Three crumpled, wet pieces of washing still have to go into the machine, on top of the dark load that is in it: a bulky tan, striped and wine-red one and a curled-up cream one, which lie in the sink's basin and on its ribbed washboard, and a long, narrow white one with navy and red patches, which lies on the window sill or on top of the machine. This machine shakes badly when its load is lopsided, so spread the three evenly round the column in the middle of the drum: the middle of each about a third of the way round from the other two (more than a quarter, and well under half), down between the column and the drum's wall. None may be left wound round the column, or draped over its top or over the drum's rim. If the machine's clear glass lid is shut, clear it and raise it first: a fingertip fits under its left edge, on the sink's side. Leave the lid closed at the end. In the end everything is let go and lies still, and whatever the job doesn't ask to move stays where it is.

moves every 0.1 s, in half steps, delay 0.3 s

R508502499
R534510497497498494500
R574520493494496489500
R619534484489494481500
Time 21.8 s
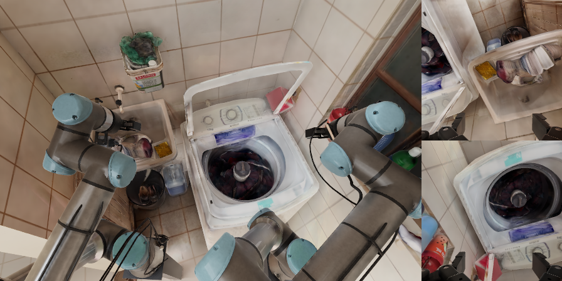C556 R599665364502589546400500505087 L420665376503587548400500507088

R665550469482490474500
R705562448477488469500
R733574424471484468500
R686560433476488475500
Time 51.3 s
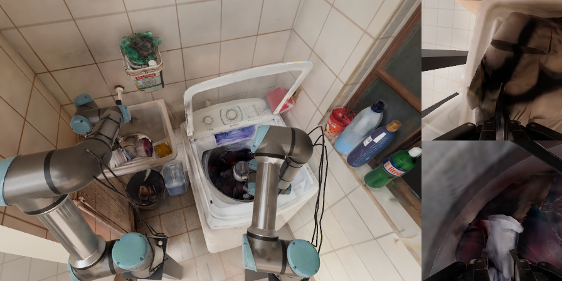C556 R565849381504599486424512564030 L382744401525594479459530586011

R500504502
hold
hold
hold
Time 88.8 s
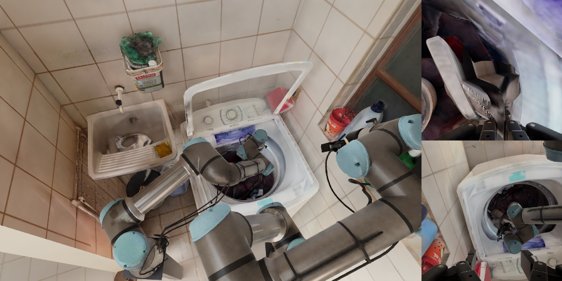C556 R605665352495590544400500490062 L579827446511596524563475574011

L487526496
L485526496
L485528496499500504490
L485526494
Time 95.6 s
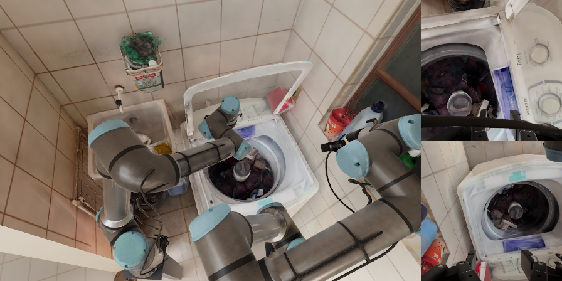C556 R605665352495590544400500490062 L517730422503595532494468595035

L301442379504444487500
L287456365506440485500
L330470393504452489500
L333484390504454489500
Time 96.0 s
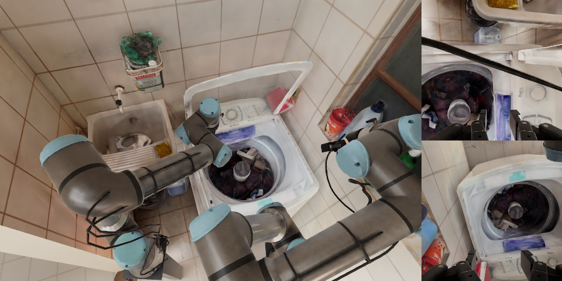C556 R605665352495590544400500490062 L494719409500594534472468590035

L342498395504456489500
L348508396504456489500
L360514402504460489500
L382518417505466491500
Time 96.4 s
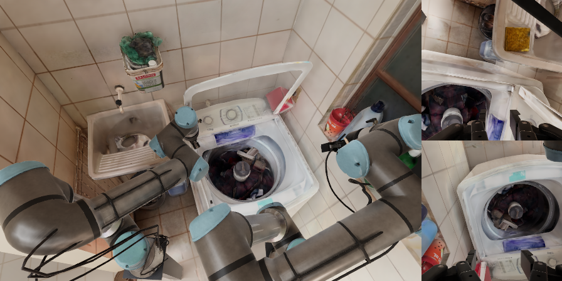C556 R605665352495590544400500490062 L473716395498593536452468581035

L414516438503474493500
L443512460501484496500
L466508477500490498500
L482506487
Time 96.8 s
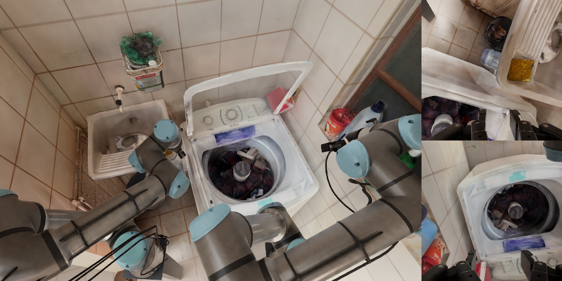C556 R605665352495590544400500490062 L457717384496593537438469572035

L489504494
L493502497
L495502497
hold
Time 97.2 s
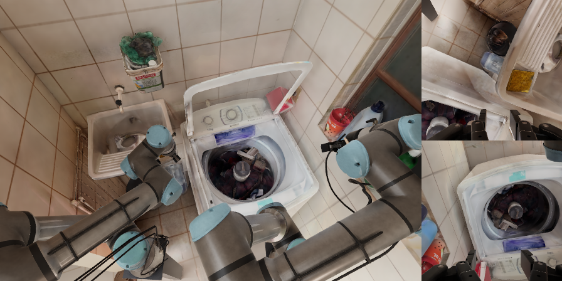C556 R605665352495590544400500490062 L453718381496593537435469569035

hold
hold
hold
hold
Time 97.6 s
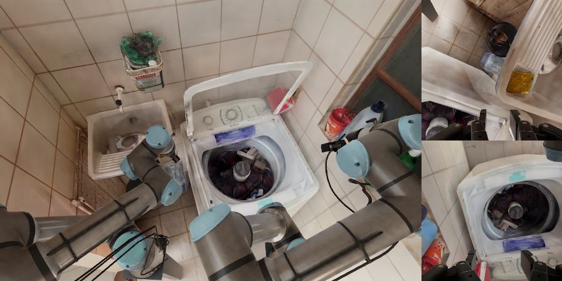C556 R605665352495590544400500490062 L453718381495593537435469569035

hold
L501500508502496500500
L496504529501484496500
L491510562501468492500
L479520602500448488500
L463538643501428482500
L439560679501408478500
L409590710502394475500
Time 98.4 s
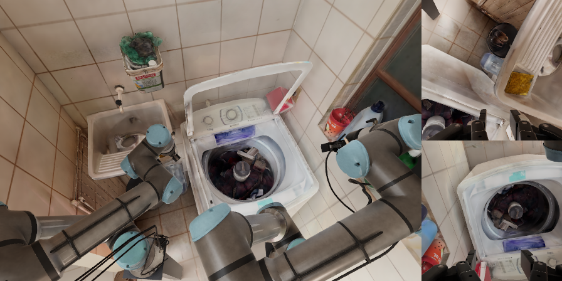C556 R605665352495590544400500490062 L452719385494593536429470563035

L419578670503414479500
L392604679503408479500
L362630681505404479500
L382610644503422483500
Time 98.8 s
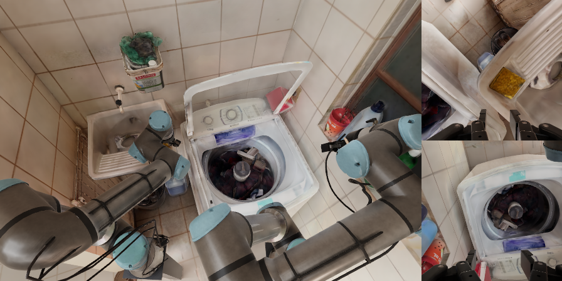C556 R605665352495590544400500490062 L445726406489594533408478532035

L353636648505414481500
L329656640507412481500
L359628609506430485500
L342642601506428485500
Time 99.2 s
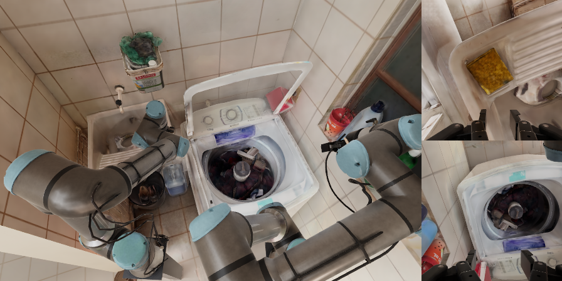C556 R605665352495590544400500490062 L431739425485594530401485497035

L341644583506430487500
L347640570506436487500
L372616552504448489500
L410582534503464493500
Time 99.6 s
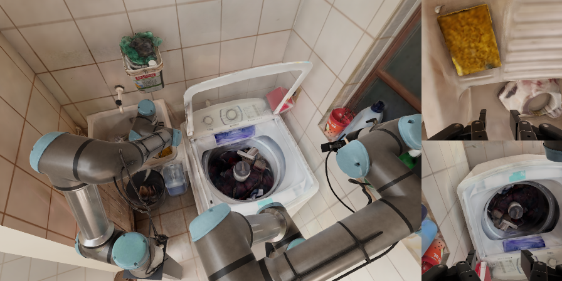C556 R605665352495590544400500490062 L412756439482595527406492466035

L446550518501478496500
L471528510502488498500
L487514506
L494506503
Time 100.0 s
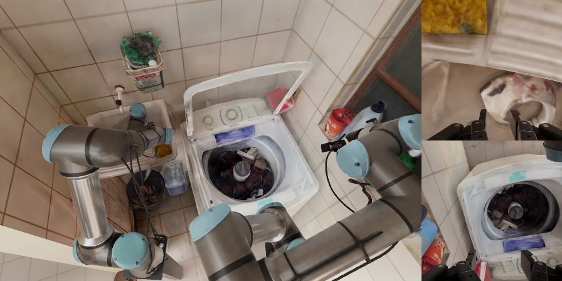C556 R605665352495590544400500490062 L398769445481595525415497447035

L496504503
hold
hold
hold
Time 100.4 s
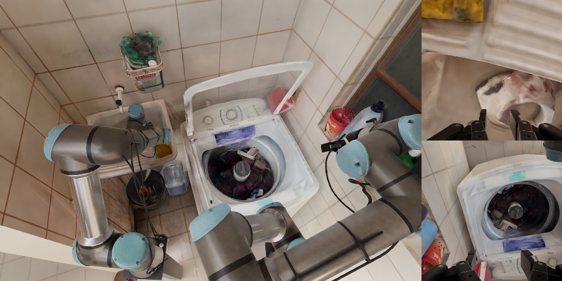C556 R605665352495590544400500490062 L396770446481595525417497445035

hold
hold
L499508506500502500540
L494518513498502502540
L491526518498502502540
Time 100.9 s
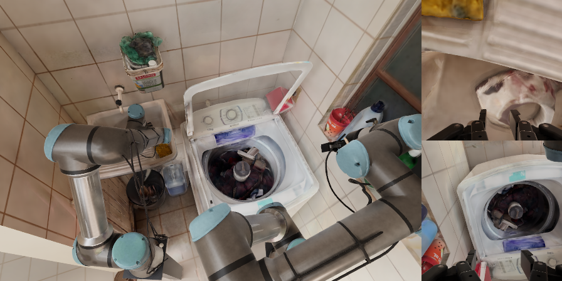C556 R605665352495590544400500490062 L396771446481595525417497445035

L487534522498500502540
L486536524498500502540
L484538525498500502532
L484538525498500502518
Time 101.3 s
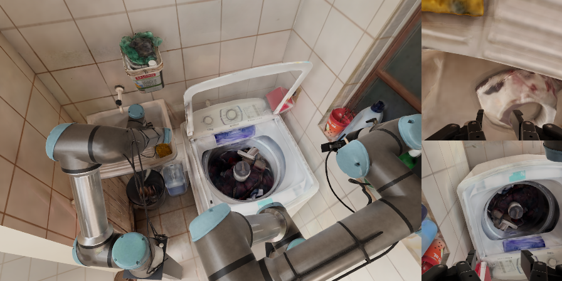C556 R605665352495590544400500490062 L395773447480595525416497445055

L484538525500500502513
L484540525500500502510
L484540525
L484540525
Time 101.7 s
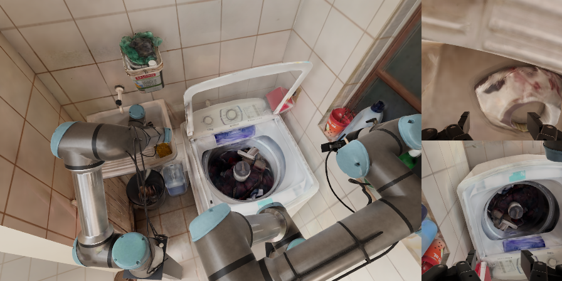C556 R605665352495590544400500490062 L394777450480595524416496445084

L484540527
L486540526498500502500
L486538524
L486538524
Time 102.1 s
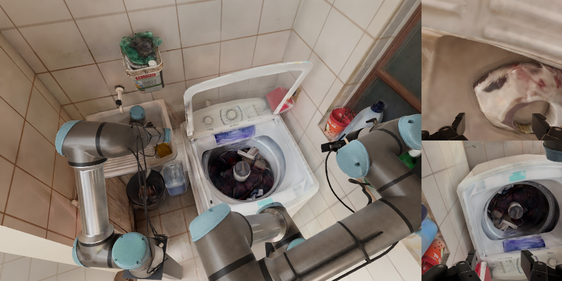C556 R605665352495590544400500490062 L392782453479595524416496445087

L484540525496500501500
L484540525
L483540523
L483542523496500501500
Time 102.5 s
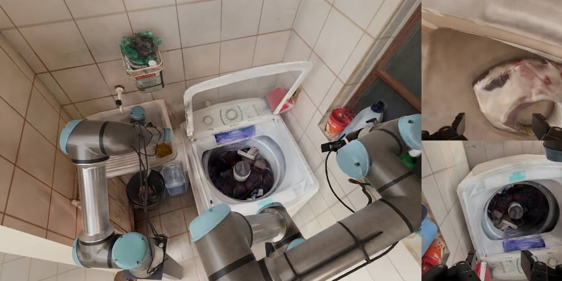C556 R605665352495590544400500490062 L390787456478595524416495445087

L483542523
L485540521496500501500
L485540521494500499500
L485540519
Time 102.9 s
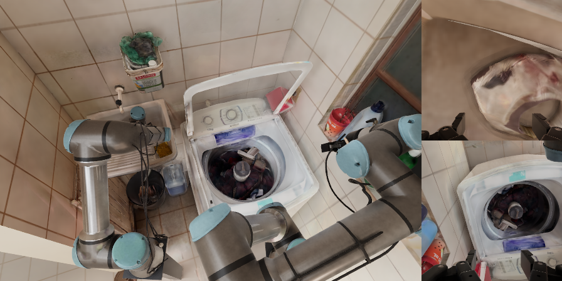C556 R605665352495590544400500490062 L388792460478595523417494445087

L487540518494500499500
L486538516
L488536516
L490534514496500499500
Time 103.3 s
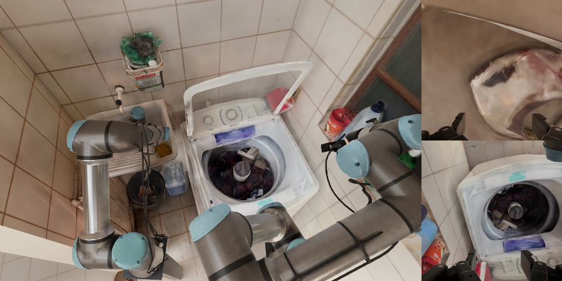C556 R605665352495590544400500490062 L386796462479595521417493445087

L492532511
L493528509495498497500
L495526505495498497500
L495524505495498495500
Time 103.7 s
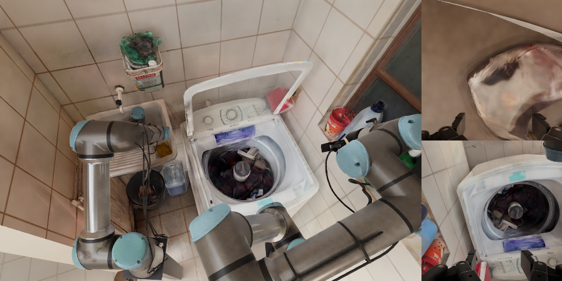C556 R605665352495590544400500490062 L385800464479596519417493445087

L496522503495500495500
L496520503
L498520500
L498518500495500497500
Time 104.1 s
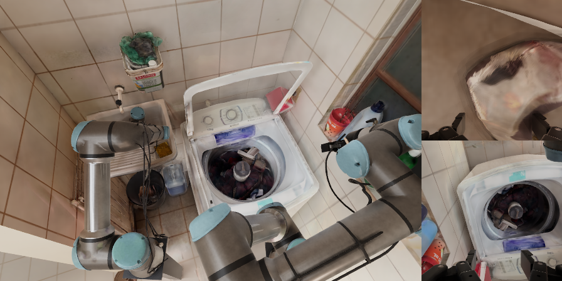C556 R605665352495590544400500490062 L384803465480596518417493445087

L498516500
L500516500
L500514498
L500514498
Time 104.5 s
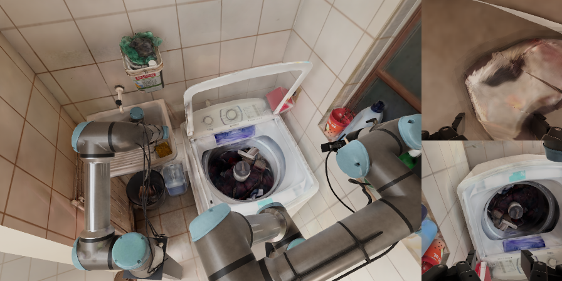C556 R605665352495590544400500490062 L384805466482597517417494445087

L500514498
L500514498498500498500
L500512498
L500512498
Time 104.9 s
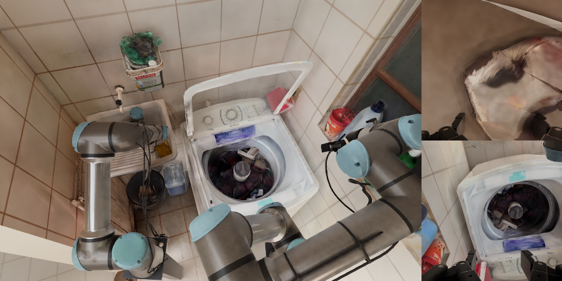C556 R605665352495590544400500490062 L384807466482597516417494445087

L500512498497500496500
L500512498
L500510500
L500510500
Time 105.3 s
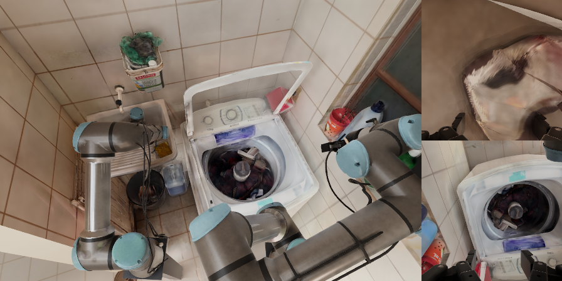C556 R605665352495590544400500490062 L384808466483597515417494445087

L500510500
L500508498498500498500
L500506498
L500504498
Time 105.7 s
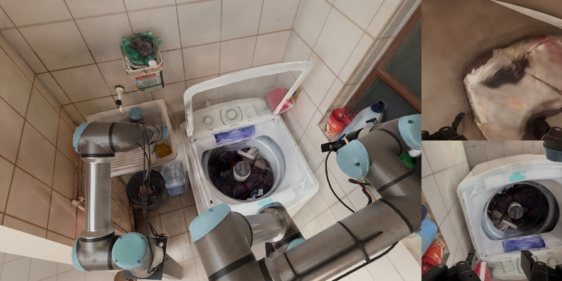C556 R605665352495590544400500490062 L384809466484598515417495445087

hold
hold
hold
hold
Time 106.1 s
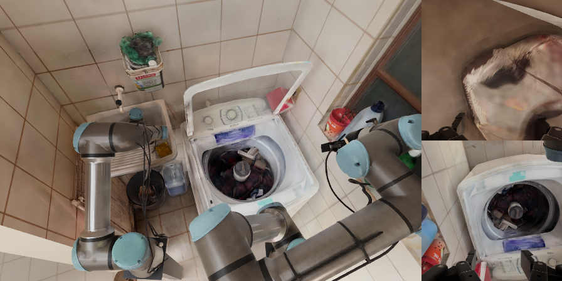C556 R605665352495590544400500490062 L384810466484598514417495445087

L500500500500500500460
L500500500500500500460
L500500500500500500460
hold
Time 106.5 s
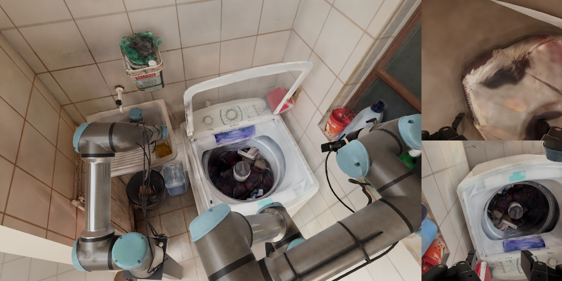C556 R605665352495590544400500490062 L383810466485598514417495445087

L502500500500500500460
L502500500500500500460
L502500500500500500460
L500500500500500500460
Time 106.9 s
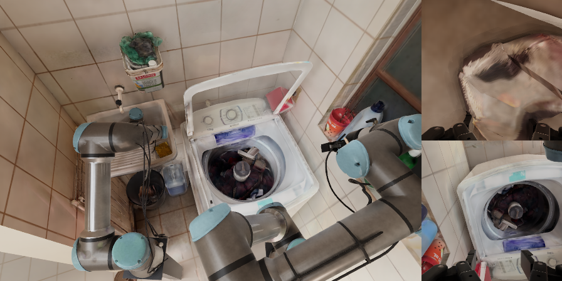C556 R605665352495590544400500490062 L383810466485598514417495445064

L500500500500500500460
hold
hold
hold
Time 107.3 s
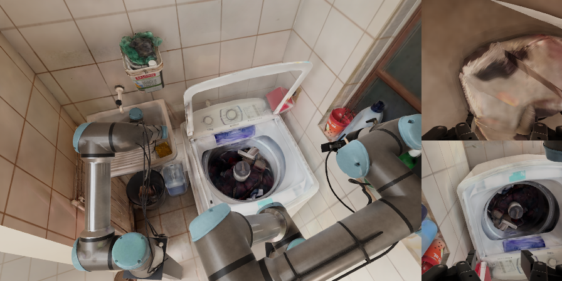C556 R605665352495590544400500490062 L383810466485598514417495445062

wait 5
L508478497502500502490
L524424486509502507490
L545350467518502511490
L563280446529504516490
L555306451526504514490
L558290430531504516490
L552302419530502514490
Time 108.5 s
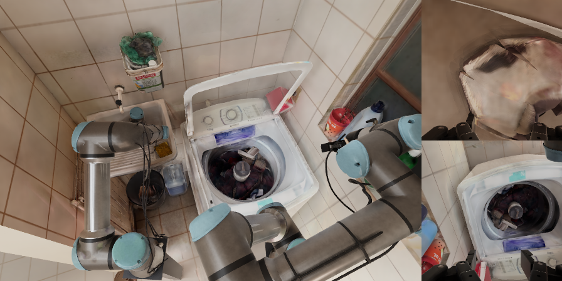C556 R605665352495590544400500490062 L387800463482597518416494445062

L545330422526502512490
L531376441519502507490
L519422463513502504490
L509456480507500503490
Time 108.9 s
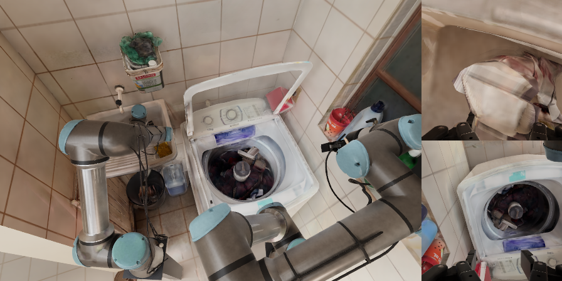C556 R605665352495590544400500490062 L394775455476592530416495446061

L505476493
L502484498
L502490500
L500492502
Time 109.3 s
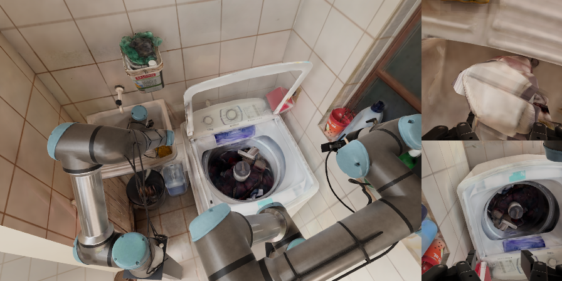C556 R605665352495590544400500490062 L396767450474591534416496446061

L500496502
hold
hold
hold
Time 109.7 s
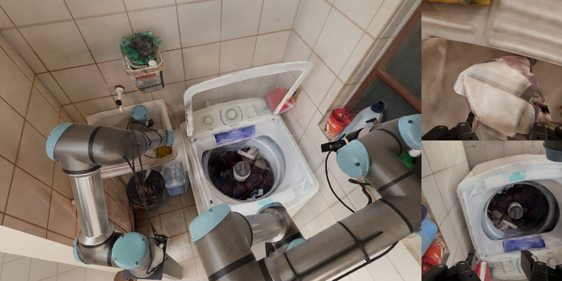C556 R605665352495590544400500490062 L396765450474590534416496446061

L500496502
L506482501500502498490
L512458500497502496490
L522428499495504495490
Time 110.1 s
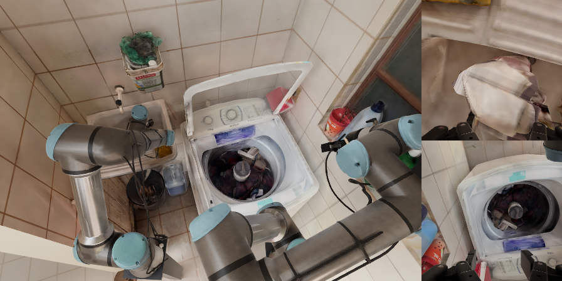C556 R605665352495590544400500490062 L396765450474590534416496446061

L530396495493504493490
L539364488491506491490
L545334475489506492490
L549308460486508490490
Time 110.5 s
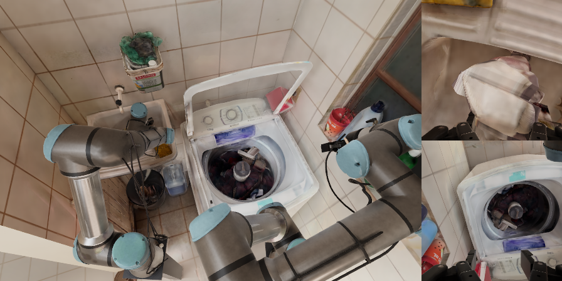C556 R605665352495590544400500490062 L398760450475591533415497447061

L552286441486508488490
L550268419484508488490
L551256395484508486490
L537310411486506490490
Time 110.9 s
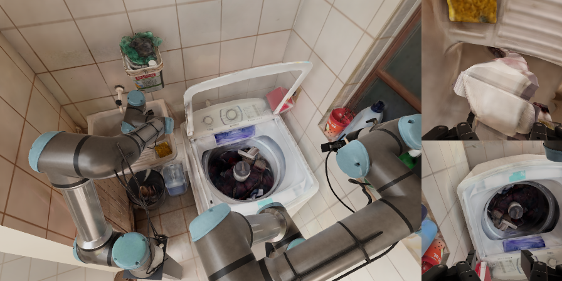C556 R605665352495590544400500490062 L403739447480593529414497449061

L534308392486506490490
L531304372486506490490
L531292346484506488490
L523334373488504490490
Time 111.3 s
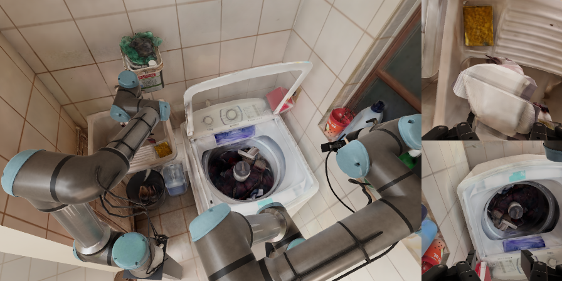C556 R605665352495590544400500490062 L408713436485596524412498452061

L520334355488504490490
L516340342488504490490
L513336324486506490490
L510342314486506490490
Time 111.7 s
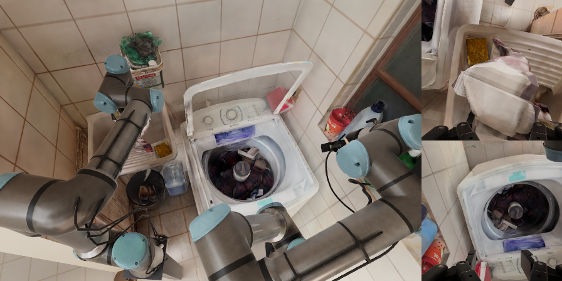C556 R605665352495590544400500490062 L412690420490598519411500454061

L506356317487504492490
L504378331489504492490
L502404358491504493490
L500432393493502495490
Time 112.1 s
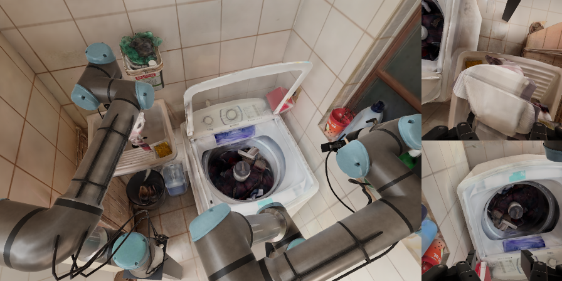C556 R605665352495590544400500490062 L413671400494599514410501456061

L500458431
L500476460
L501488480
L501496492
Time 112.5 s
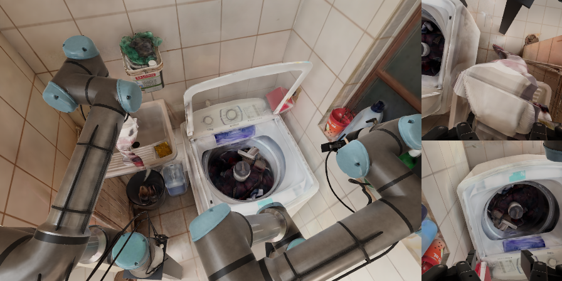C556 R605665352495590544400500490062 L413659384497599510410501457061

hold
hold
hold
hold
